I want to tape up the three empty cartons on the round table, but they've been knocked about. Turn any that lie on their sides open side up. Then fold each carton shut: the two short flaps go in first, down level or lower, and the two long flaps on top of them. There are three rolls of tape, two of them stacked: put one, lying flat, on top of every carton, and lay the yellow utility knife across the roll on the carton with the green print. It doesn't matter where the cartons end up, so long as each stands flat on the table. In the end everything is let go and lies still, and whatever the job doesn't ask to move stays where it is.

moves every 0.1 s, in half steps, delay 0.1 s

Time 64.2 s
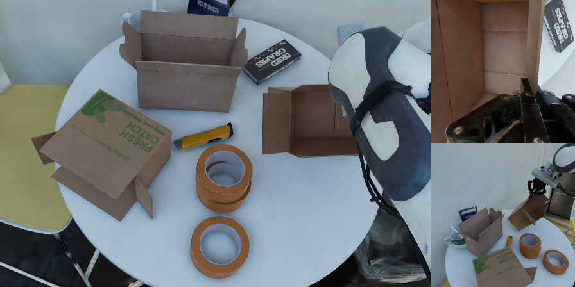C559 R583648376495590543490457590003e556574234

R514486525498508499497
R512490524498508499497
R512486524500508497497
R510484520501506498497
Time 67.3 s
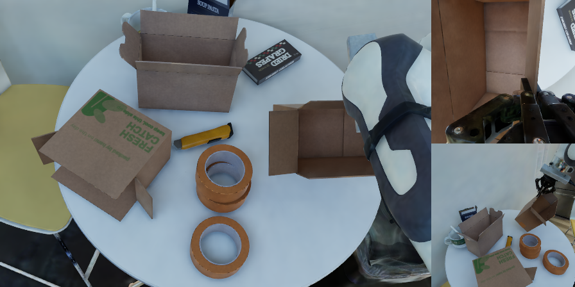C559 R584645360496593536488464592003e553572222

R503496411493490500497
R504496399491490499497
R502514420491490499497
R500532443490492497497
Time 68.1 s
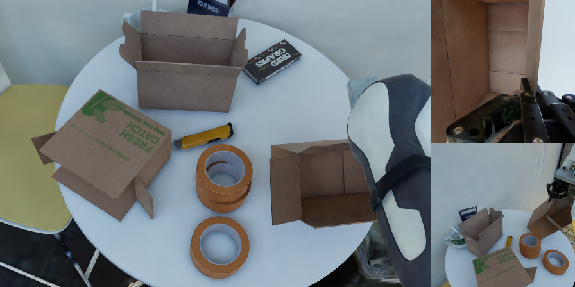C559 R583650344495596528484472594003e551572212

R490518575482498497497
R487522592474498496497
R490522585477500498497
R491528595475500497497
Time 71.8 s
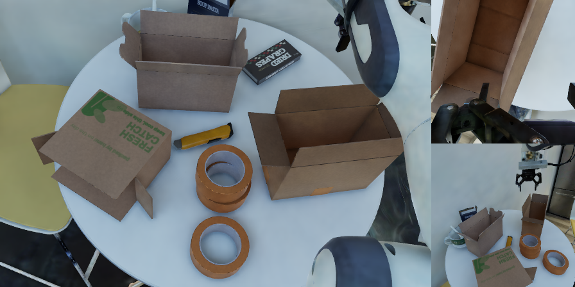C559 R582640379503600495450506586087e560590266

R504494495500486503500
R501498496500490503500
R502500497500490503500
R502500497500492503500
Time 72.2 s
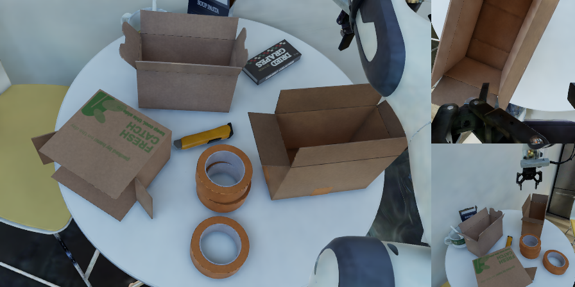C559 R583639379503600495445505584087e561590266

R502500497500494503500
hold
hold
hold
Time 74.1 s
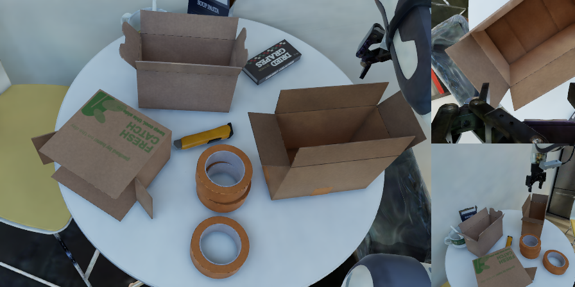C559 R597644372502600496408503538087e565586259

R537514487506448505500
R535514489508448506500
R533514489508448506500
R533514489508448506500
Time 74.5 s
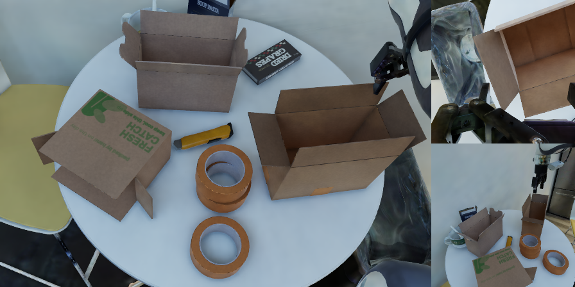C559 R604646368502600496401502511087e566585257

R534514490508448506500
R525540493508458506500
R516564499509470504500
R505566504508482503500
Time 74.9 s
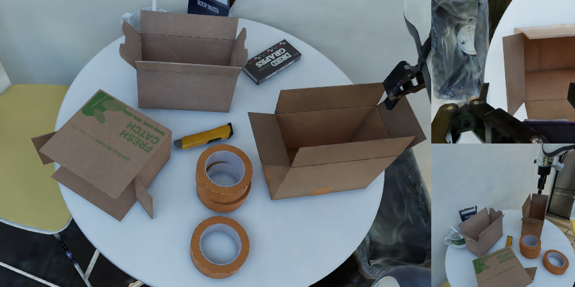C559 R609650365501600497401500487087e568584255

R482564501508490503500
R461556499508496503500
R439526495508498503500
R425498490506500502500
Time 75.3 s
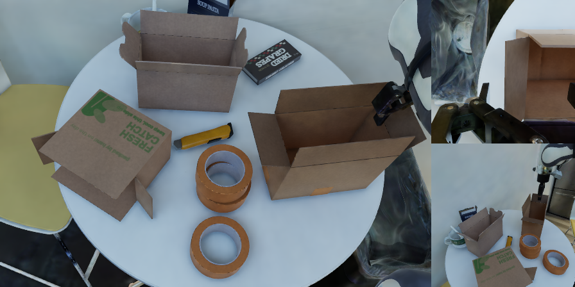C559 R607660365500600497402499480087e567583254

R417484489507504500500
R412484488507506500500
R417508489507506500500
R421530490509508501500
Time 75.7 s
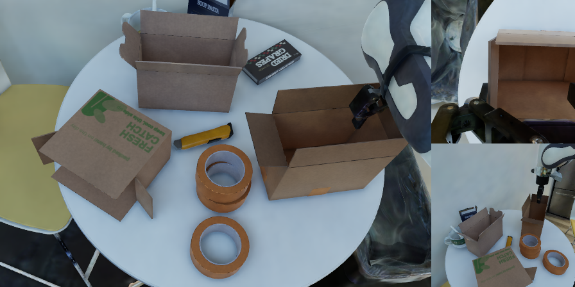C559 R596660362500600497403499477087e563580250

R438550494508508503500
R451560496506508502500
R470548500506508502500
R484536505506508502500
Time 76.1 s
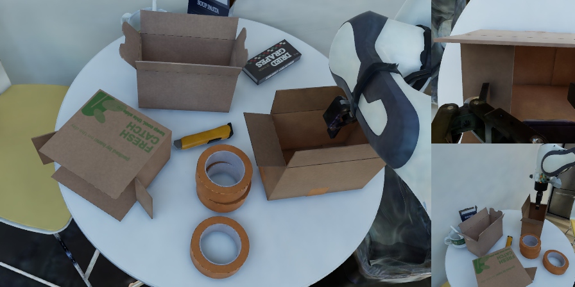C559 R586668360500600497403499477087e560579247

R493522510509508501500
R496524509506508502500
R485480507506508502500
R474438506505506504500
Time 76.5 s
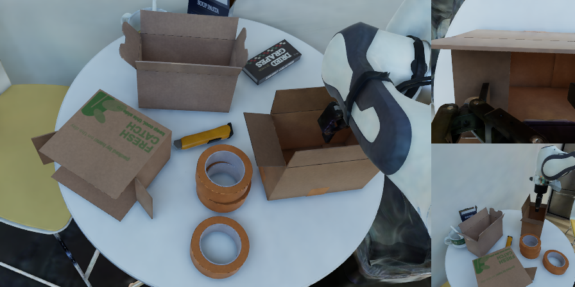C559 R586669360500600498403500478087e560578245

R463396503505506504500
R456360500503506502500
R465384504503508502500
R477426508503508502500
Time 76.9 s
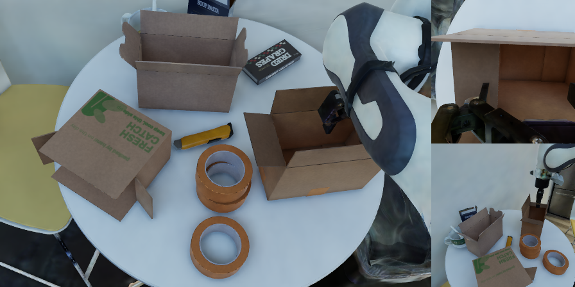C559 R582657359501600499403501477087e558577243

R487470511502508504500
R493494512501508506500
R495498514501506506500
R495498514501506506500
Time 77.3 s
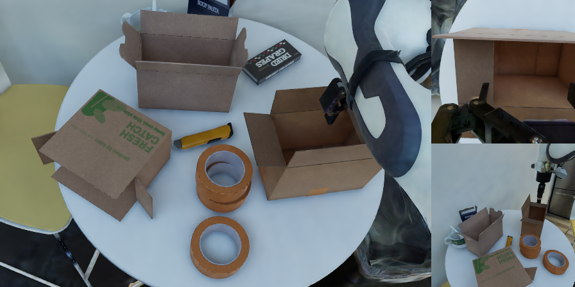C559 R580651358502600500402501478087e557576241

R497498515501506506500
R499496512
R500496510
R501498506
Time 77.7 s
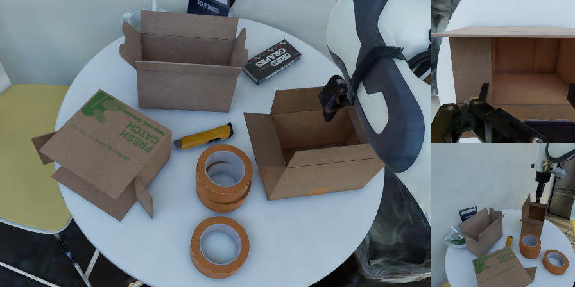C559 R580651359499600500402499481087e557576241

hold
hold
hold
hold
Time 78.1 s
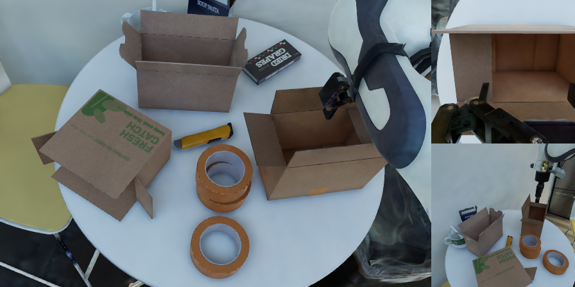C559 R580651360499600500402499481087e557577242

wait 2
R471496492501500491500
R442494488503500482500
R420490481506498475500
R438492477506498475500
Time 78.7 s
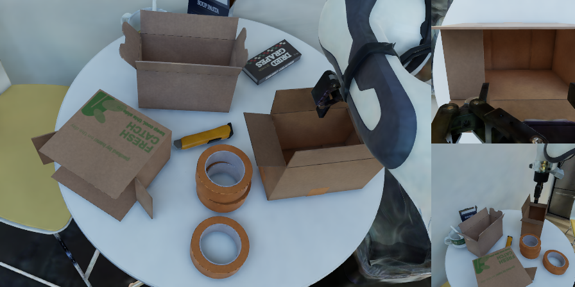C559 R575650360500600500402500481087e556576242

R438490472507498473500
R441492472510498470500
R434494472510498465500
R449496478510498473500
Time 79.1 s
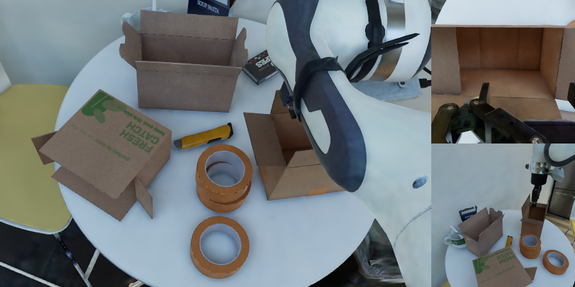C559 R563649358510599500402510481087e552575238

R445496477511498471500
R445494477511498471500
R435494477512498467500
R450496481510496473500
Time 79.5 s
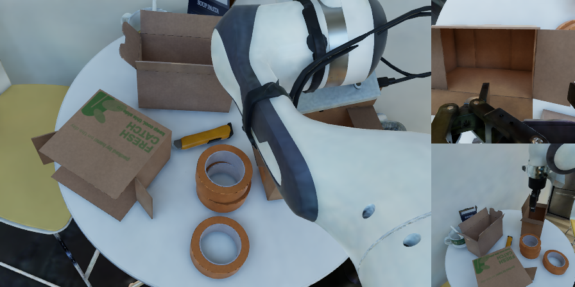C559 R552648355521598502404522482087e549574235

R454518481509496474500
R461540479509498474500
R477538484508498479500
R491558491507496483500
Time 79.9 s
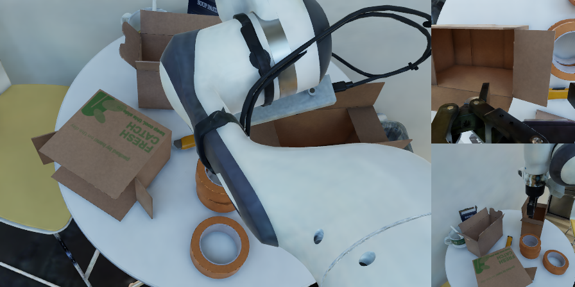C559 R542650353531595504407531482087e547574233

R507572500508496489500
R518576503507496490500
R536576509506496492500
R552568513506496495500
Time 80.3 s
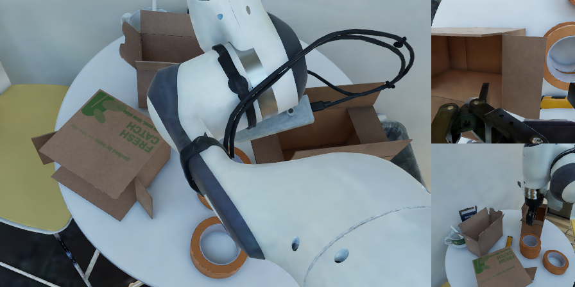C559 R541659352535594505408535483087e546574234

R561546518506494495500
R563526516506494495500
R545486513506492495500
R529454508505490496500
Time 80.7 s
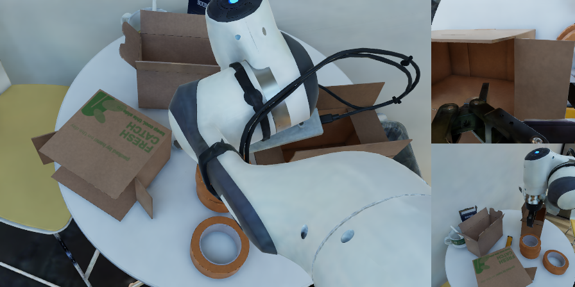C559 R548666353535594504408535485087e547574236

R532438511502490504500
R541430508501490513500
R560444506496492522500
R574462507493494530500
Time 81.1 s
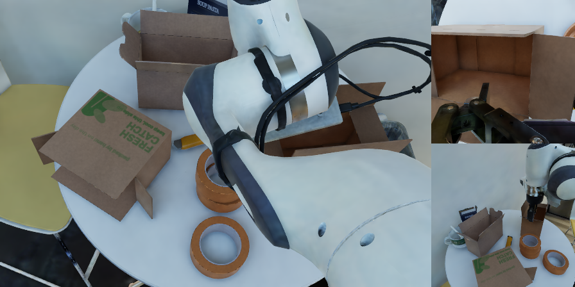C559 R552659355531595506406532484087e548574235

R583490508492494534500
R583512511491492536500
R577536514492492534500
R569552518492492531500
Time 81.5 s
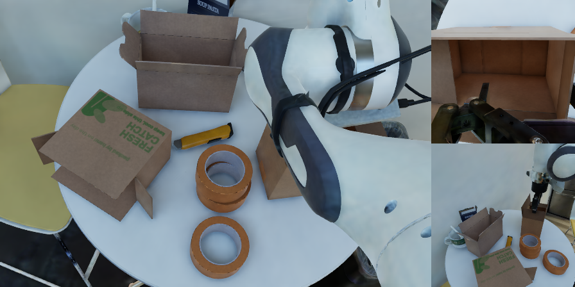C559 R566657356512599503402512484087e552575236

R549564518494492525500
R534570518496492519500
R517558515500492510500
R507544515504494505500
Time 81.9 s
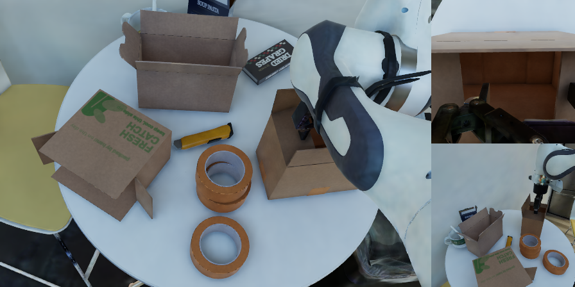C559 R573667357500600498401500483087e556576241

R502532514506494502500
R501528508506494502500
R502490507507494500500
R502458507507494500500
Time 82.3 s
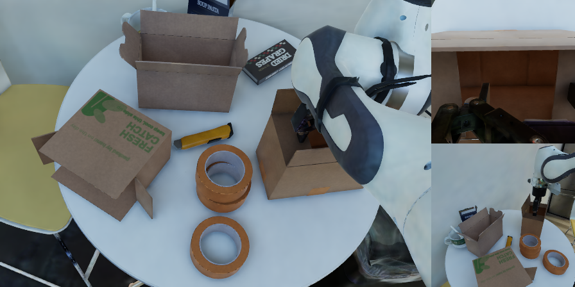C559 R573669358499600498401499483087e556577243

R504426505506494499500
R502398501504494501500
R501384496503494500500
R500382493502494501500
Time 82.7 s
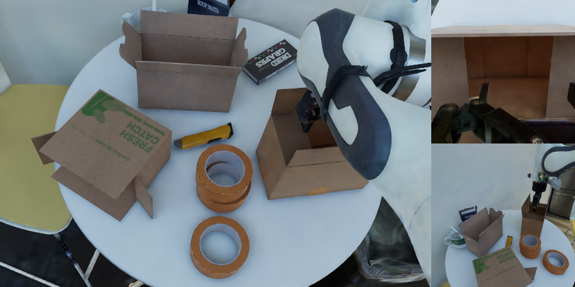C559 R573660360500600499401500483087e556577242

R500418493502494501500
R502454494502494501500
R504486495500494500500
R504500495500494500500
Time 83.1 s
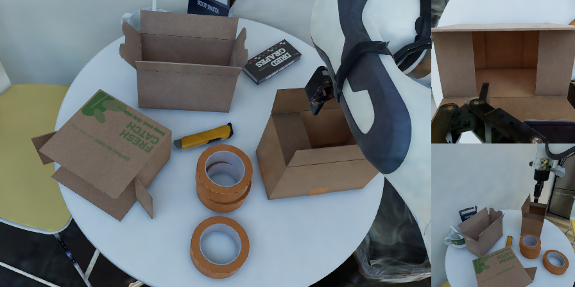C559 R573647359500600500401500483087e556576240

R504502495500494500500
R504502495500494500500
R504502495
R504502495
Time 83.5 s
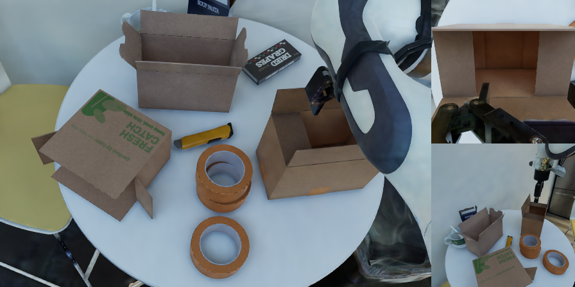C559 R573647359499600500402500481087e556576240

R504502495
R501502496
R498502496
R497500498
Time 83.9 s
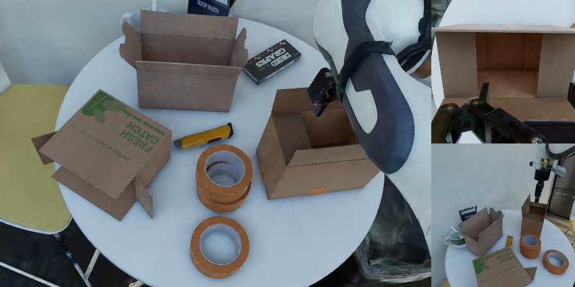C559 R574648359499600500402499481087e556576240

R496498499
hold
hold
hold
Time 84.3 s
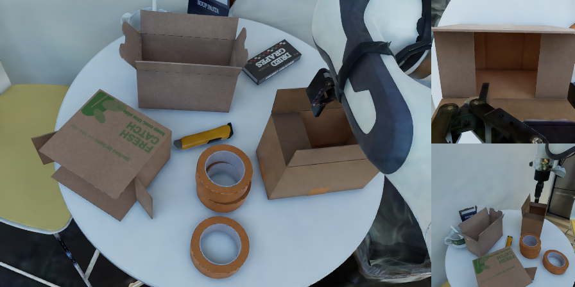C559 R573648359499600500402499480087e556576240

hold
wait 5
R513506472
R524508446
R535510421
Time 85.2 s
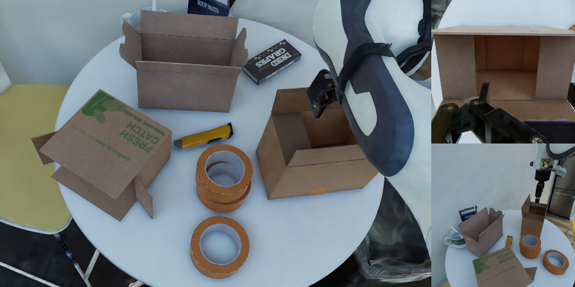C559 R574648356499600499402499481087e555575238

R529506437
R531506434
R532510432
R536514423
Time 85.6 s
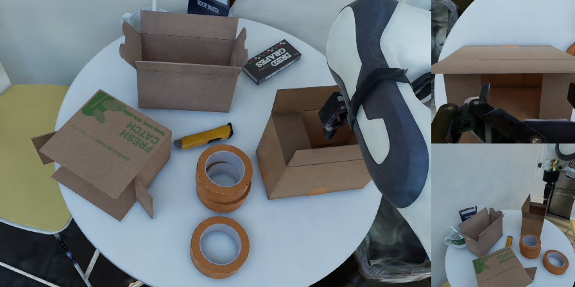C559 R578649347499600498402499482087e553573231

R530536448
R520556475506498499500
R505554521
R493544557
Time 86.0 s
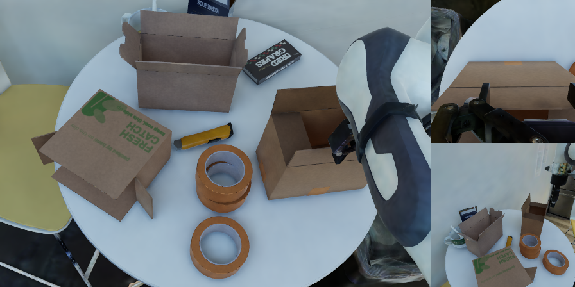C559 R582654339500600499402499482087e552572225

R491540577
R487544589
R489552586
R493560581
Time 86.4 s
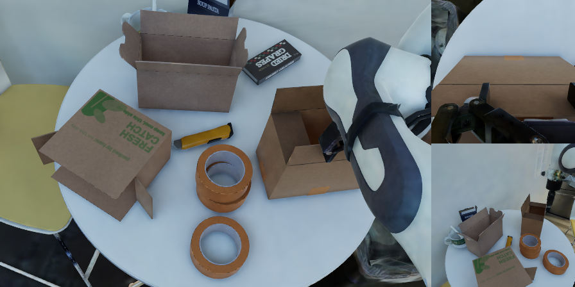C559 R580660344499600500402499481087e553573229

R499550563
R502538548
R503472544
R501412546
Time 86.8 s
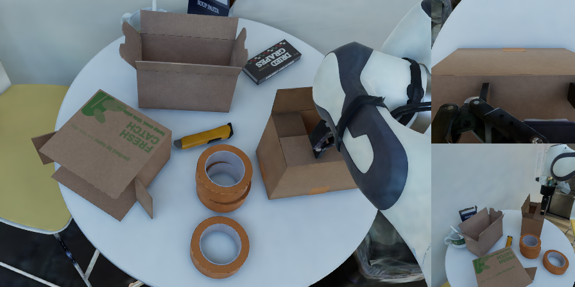C559 R579668350498600500402498481087e555574236

R493386574504500498500
R487384597504500498500
R480424612506500499500
R481468622504502501500
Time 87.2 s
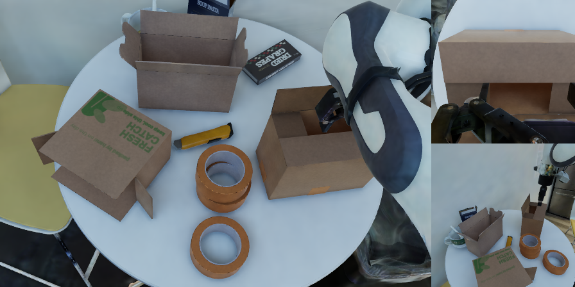C559 R578652357498600504402499480087e556575238

R484502624503502500500
R491514600
R494520600501502498500
R494518604502502497500
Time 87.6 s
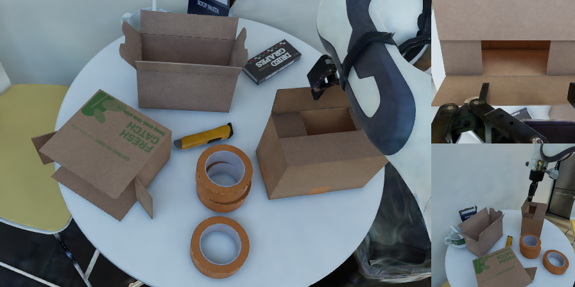C559 R574650372496600508402498480087e558579248

R493518609505502496500
R500534572
R509550531
R519546487500502493500
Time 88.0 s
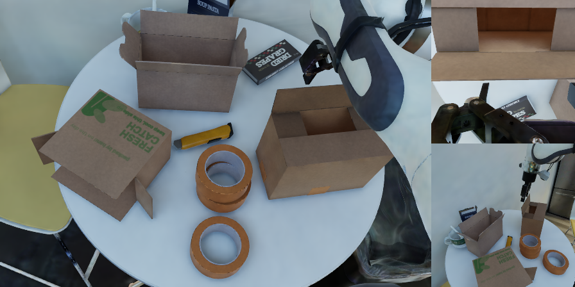C559 R572653380494599510402496480087e560582254

R524534453500502493500
R528534434500500493500
R526538423502500494500
R522550429502498494500
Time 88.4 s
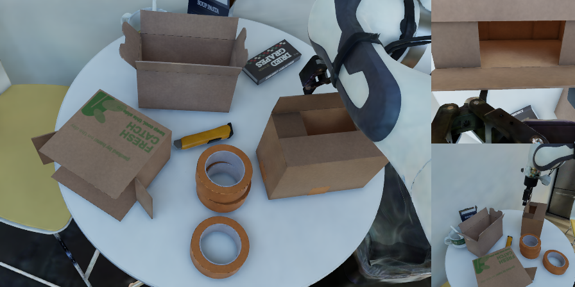C559 R575659376495599509402497482087e560581252

R515560439
R509552460
R506540478
R506478492500496497500
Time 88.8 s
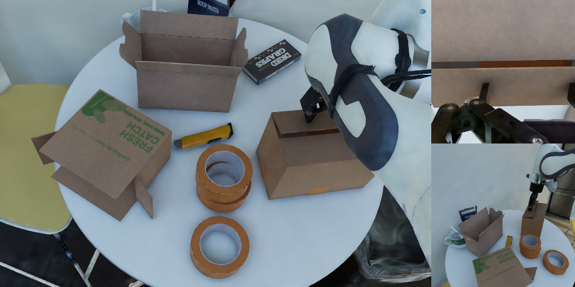C559 R576666367497600508402499482087e558578246

R506424499492496497500
R504378501488496496500
R506354502484496495500
R507392507488498493500
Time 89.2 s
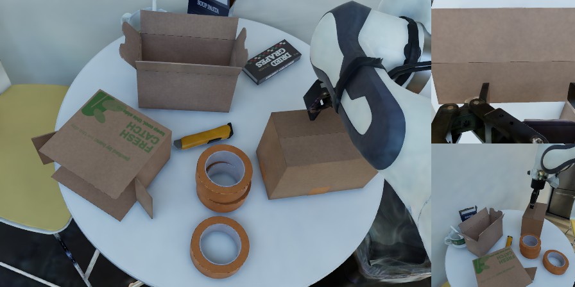C559 R576658365497600505402498482087e558577244

R509440511490498493500
R512484514493498493500
R512506514493500493500
R514510515493500493500
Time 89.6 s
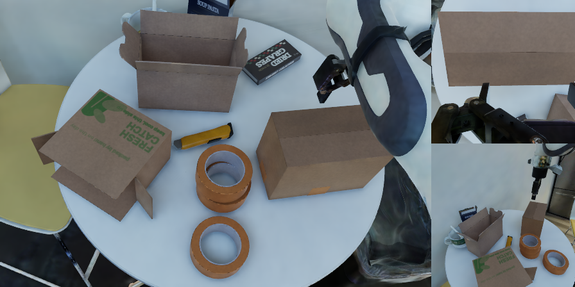C559 R576646365496600503402497481087e558578245

R512508514493500493500
R509504514496500495500
R506498512
R505496506
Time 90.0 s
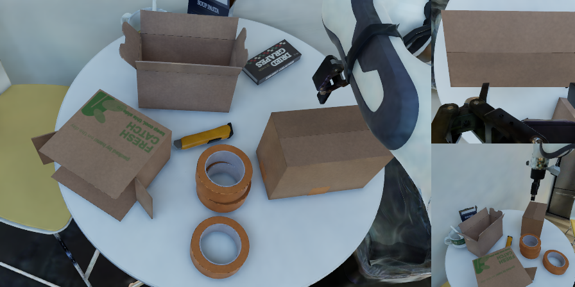C559 R577648366499600500402499480087e558579247

R503494502
R501496498
hold
R498500496
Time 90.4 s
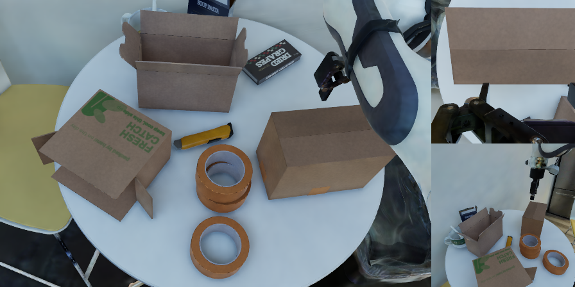C559 R577647367499600500402499481087e558579248

R498502496
R498502496
R498502496
R498502496
R500502497
R500502497
R500502497
R500500497
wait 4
R472490487500502500468
R445484477500504500468
R422478471500504500471
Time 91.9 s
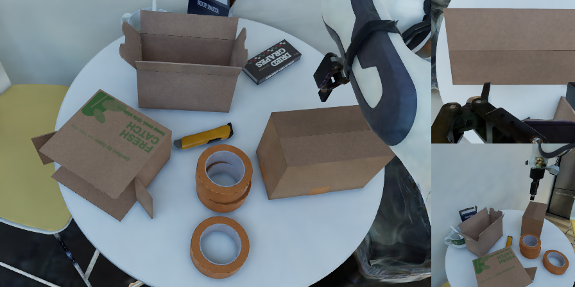C559 R576647367499600500402499481080e558579248

R410490464500504500481
R405506461500504500490
R411520460
R417536464502504501500
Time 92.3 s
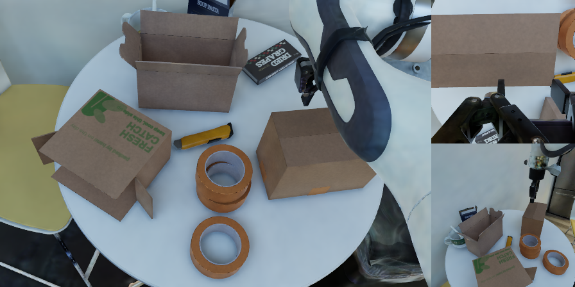C559 R563645362500600499401500483055e554577243

R421548472503504502500
R424556475503506502500
R423558476505506504500
R420558477505506504500
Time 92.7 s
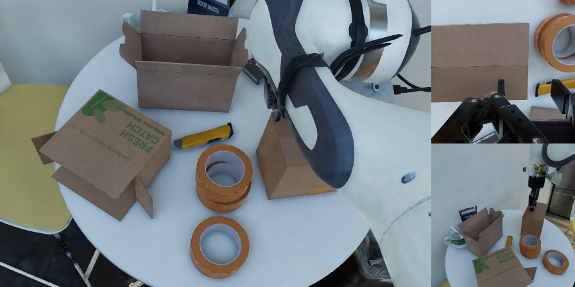C559 R552652357501600498401501485055e552575239

R420556477505504504500
R419554476505504504500
R419554476506506505500
R420552477505506506500
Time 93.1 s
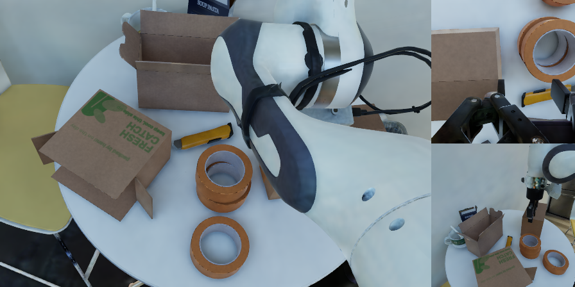C559 R541662353502600498401501486055e550575236

R420552477505506506500
R420552477504506505500
R424548479504506505500
R441534486504504505500
